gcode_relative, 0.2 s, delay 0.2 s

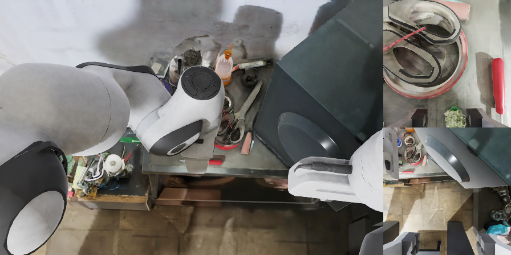R 344 -244 352, -1 0 -100, -1 -100 0, 56. L 533 -11 23, 2 0 -100, -100 -3 -2, 37. Camera 189 -31 959, 36 4 -93, 11 -99 0

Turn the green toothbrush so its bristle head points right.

T1 G91 G1 X0.0 Y0.0 Z0.0 A0.0 B0.0 C0.0 S56.4
T2 G91 G1 X-8.8 Y22.9 Z27.6 A-0.1 B0.2 C0.3 S36.5
